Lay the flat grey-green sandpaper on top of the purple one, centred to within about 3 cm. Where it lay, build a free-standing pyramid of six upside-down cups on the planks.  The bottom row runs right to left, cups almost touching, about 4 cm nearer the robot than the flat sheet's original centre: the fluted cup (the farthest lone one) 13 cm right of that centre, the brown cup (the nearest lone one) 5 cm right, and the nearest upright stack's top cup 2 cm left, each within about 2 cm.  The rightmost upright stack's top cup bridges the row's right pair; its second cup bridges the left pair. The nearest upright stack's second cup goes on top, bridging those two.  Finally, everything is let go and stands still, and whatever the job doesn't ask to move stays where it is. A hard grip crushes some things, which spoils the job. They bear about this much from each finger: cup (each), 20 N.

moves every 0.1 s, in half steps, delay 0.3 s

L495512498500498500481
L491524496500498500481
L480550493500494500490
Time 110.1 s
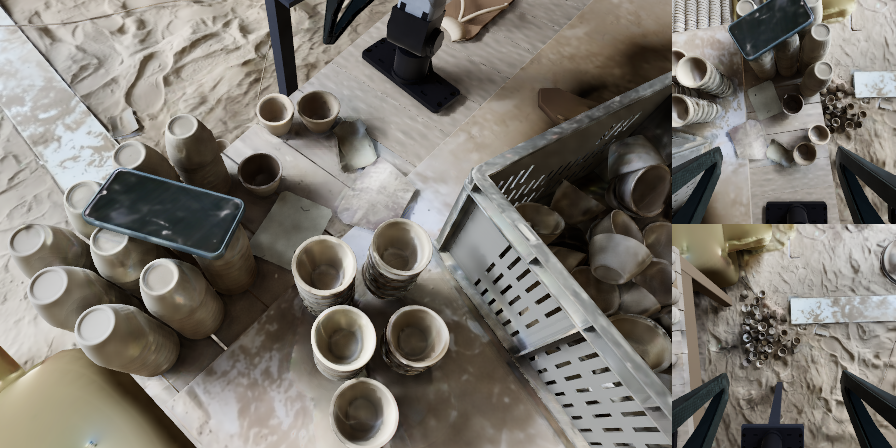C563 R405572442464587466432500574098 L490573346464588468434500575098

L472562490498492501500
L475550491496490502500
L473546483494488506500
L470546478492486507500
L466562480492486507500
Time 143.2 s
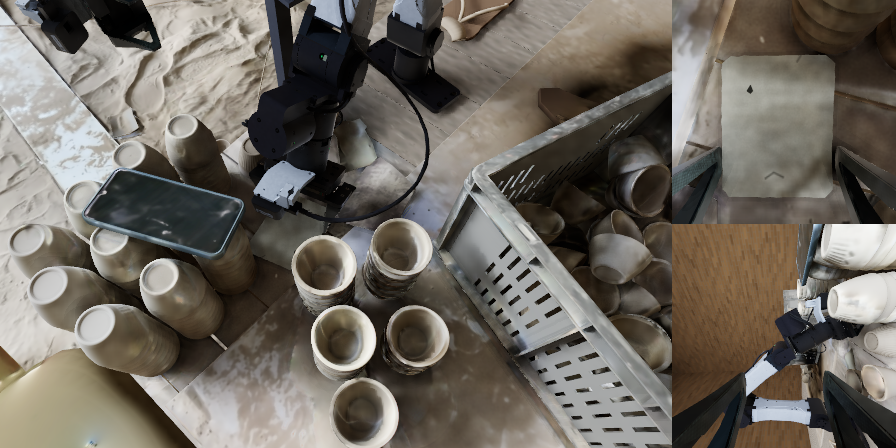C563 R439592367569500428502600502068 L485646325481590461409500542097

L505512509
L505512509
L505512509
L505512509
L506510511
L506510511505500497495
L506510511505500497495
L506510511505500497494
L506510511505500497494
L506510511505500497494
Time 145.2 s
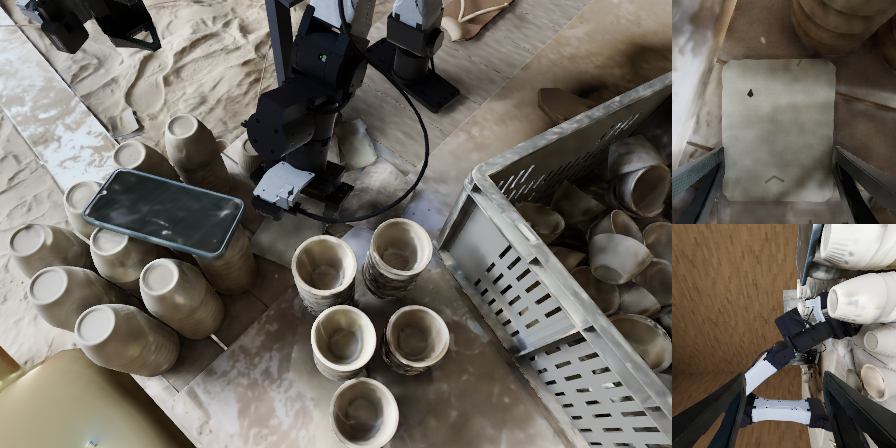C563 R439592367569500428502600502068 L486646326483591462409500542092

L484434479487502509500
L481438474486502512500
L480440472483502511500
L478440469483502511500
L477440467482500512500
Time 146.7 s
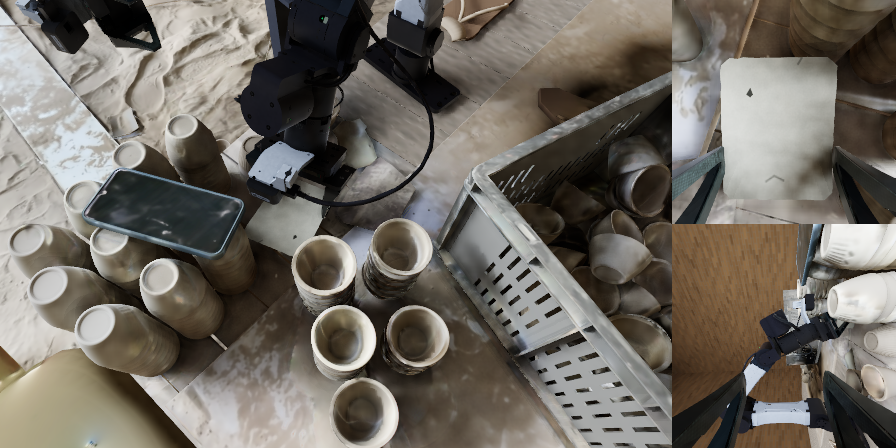C563 R439592367569500428502600502068 L485636326482591462409500542092

L502506504
L502506504
L502506504
L502506504
L504506503
L504506503
L502506504
L502506504
L502504504
L503504501
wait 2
L512500505
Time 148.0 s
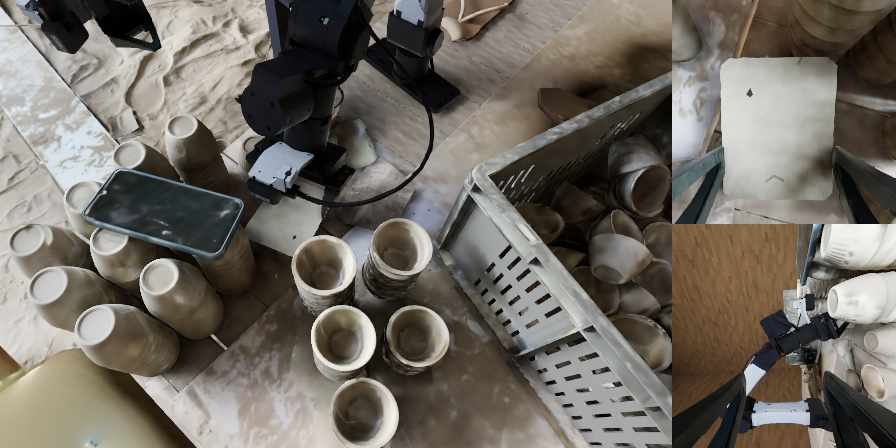C563 R439592367569500428502600502068 L485636326482591462409499542092

L524498510
L550494521
L571480523
L561470517495502503500
L561470519494504501500
L564480526497506499500
L581486536
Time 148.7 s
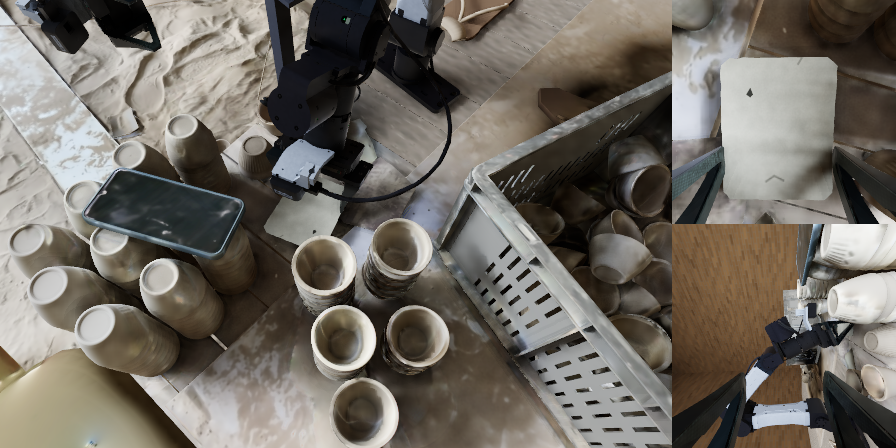C563 R439592367569500428502600502068 L494637330483592463408499540092

L563486527
L559488529500508500500
L563492532500510500500
L569496535502508499500
L561500533500508500500
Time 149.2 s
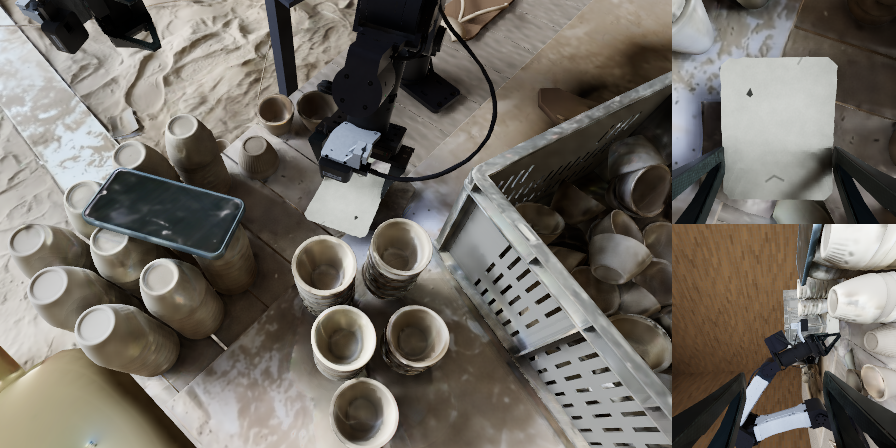C563 R439592367569500428502600502068 L507634333483591461408500539092

L548510529500510500500
L529520523501510502500
L512522514500510500500
L497514504498510501500
L495508496495506503500
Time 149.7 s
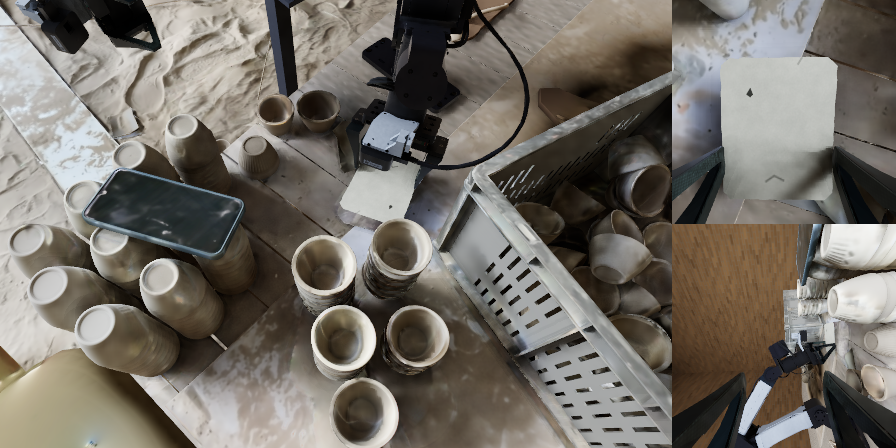C563 R439592367569500428502600502068 L521636338484591462408499538092

L496502493495504503500
L499498494
L499494494496502502514
L499494494496502502506
L498496496
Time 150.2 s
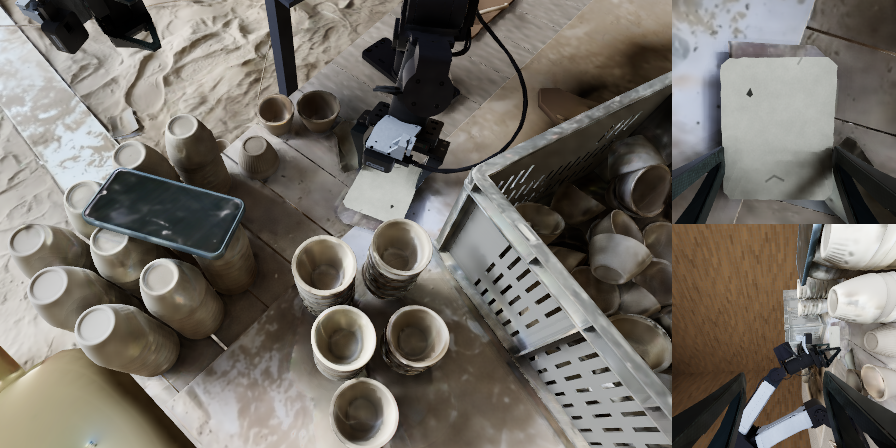C563 R439592367569500428502600502068 L521640340482591463409499541092

L498496496
L498496496
hold
L500490500
L500482500
